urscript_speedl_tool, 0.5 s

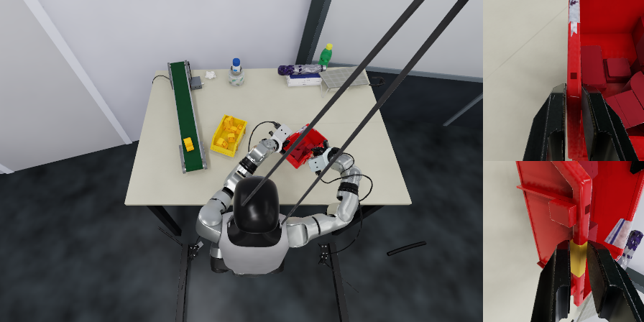R 308 912 527, -40 70 59, -40 -71 58, 13. L 205 918 583, 64 53 56, 65 2 -76, 10. Camera 1049, 1 88 47, 100 -2 0

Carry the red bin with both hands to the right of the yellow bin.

speedl(in_tool([0.001, -0.053, 0.054, 0.00, 0.00, 0.00]), a=5) # right
rq_move(255) # right
speedl(in_tool([-0.065, 0.000, 0.039, 0.00, 0.00, 0.00]), a=5) # left
rq_move(255) # left
